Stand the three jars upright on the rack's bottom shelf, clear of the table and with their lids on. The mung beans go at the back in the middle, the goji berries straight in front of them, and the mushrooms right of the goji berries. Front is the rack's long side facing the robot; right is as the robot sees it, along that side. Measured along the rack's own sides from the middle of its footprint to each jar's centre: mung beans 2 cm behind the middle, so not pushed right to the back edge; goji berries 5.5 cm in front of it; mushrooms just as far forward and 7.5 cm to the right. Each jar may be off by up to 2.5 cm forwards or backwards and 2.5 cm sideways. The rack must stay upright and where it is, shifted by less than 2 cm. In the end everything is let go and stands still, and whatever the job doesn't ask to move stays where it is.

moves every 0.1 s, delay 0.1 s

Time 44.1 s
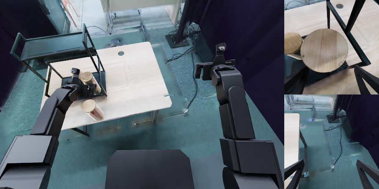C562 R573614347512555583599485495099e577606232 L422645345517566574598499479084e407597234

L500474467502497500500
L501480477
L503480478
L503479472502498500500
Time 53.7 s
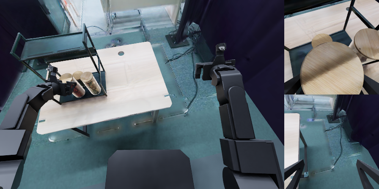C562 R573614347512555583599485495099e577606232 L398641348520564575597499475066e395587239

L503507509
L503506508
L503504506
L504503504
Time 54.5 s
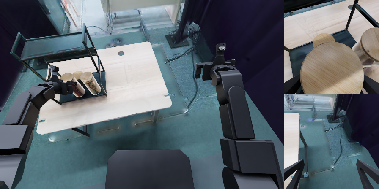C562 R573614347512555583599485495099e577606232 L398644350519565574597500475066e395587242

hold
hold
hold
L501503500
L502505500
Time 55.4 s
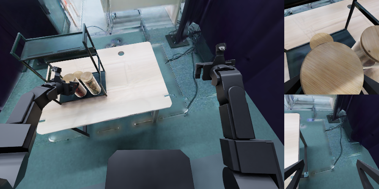C562 R573614347512555583599485495099e577606232 L399647350519564574597500475066e396587244

L500502500500501500527
L500502499500501500527
L499500500500500500524
L498504496498500500506
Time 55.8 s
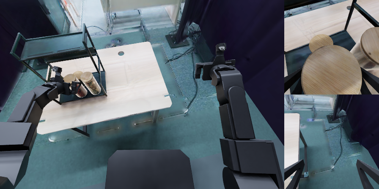C562 R573614347512555583599485495099e577606232 L399646352520563575597500474089e396587245

L498505495
L498505495
L499503496
L497499490
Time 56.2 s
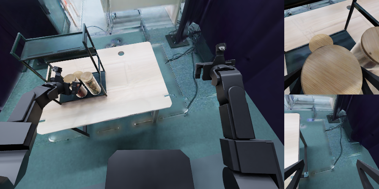C562 R573614347512555583599485495099e577606232 L399647351520563575597500474092e396587244

L496495484
L494487474
L488481465
L486474460
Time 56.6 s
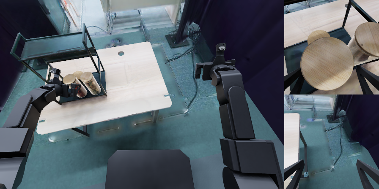C562 R573614347512555583599485495099e577606232 L399645345521565573596498474092e395587238

L488468460
L490467464
L491468467
L494474476
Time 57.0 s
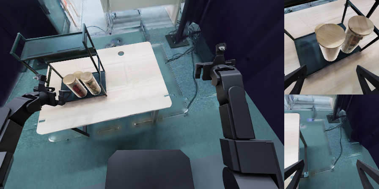C562 R573614347512555583599485495099e577606232 L394635331521565573597498474092e390584222

L495480481
L498488490
L498494494
L499497497
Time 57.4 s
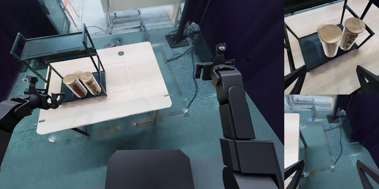C562 R573614347512555583599485495099e577606232 L393630326521564574596499474092e388582215

L498497497
L499498497
L499499498
hold
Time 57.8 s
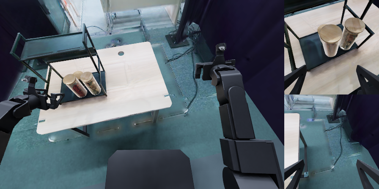C562 R573614347512555583599485495099e577606232 L392629325521564574596499474092e387581215

hold
hold
hold
hold
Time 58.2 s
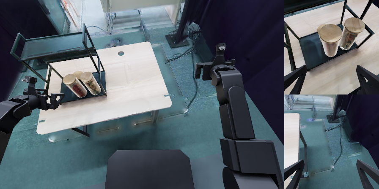C562 R573614347512555583599485495099e577606232 L392629325521564574596499474092e387581215

hold
hold
hold
hold
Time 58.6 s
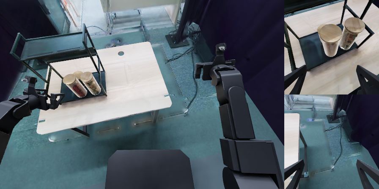C562 R573614347512555583599485495099e577606232 L392629325521564574596499474092e387581214

hold
hold
hold
hold
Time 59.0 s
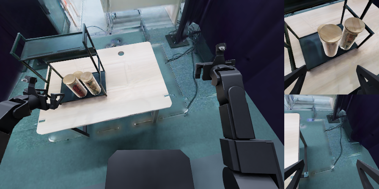C562 R573614347512555583599485495099e577606232 L392629325521564574596499474092e387581214

done
